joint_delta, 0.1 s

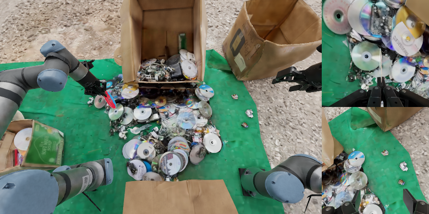R joints -62 -60 -108 -84 87 48, 378 -442 409, 31 10 -95, -33 -92 -20, 75. L joints -77 -84 -111 -86 75 -9, 420 360 226, -11 -29 -95, 40 -89 22, 3. Camera 63 31 895, 40 2 -92, 2 -100 -2

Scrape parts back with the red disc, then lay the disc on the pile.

R544443512510582721491 L420548451494405222497
